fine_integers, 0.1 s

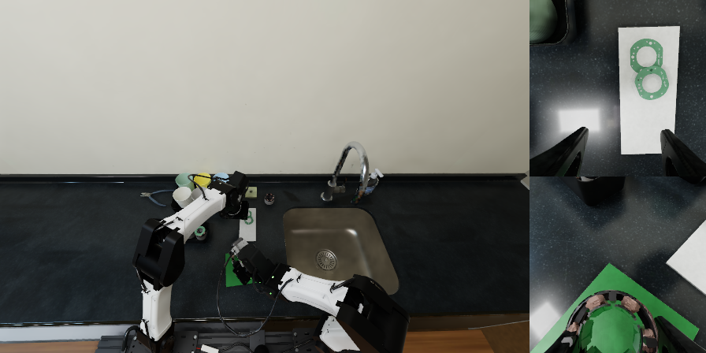R 235 31 78, 50 52 -69, 72 -69 1, 45. L 410 45 98, 25 -9 -96, -11 -99 6, 54. Camera -42 -38 849, 66 -3 -75, -2 -100 2
23451,3072,7789,-24206,-10405,-10440,4468,41012,4459,9827,30378,-1500,3924,5418

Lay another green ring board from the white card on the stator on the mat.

23500,2835,7052,-24332,-10229,-10506,2540,43218,2098,9970,30401,3048,4380,5384
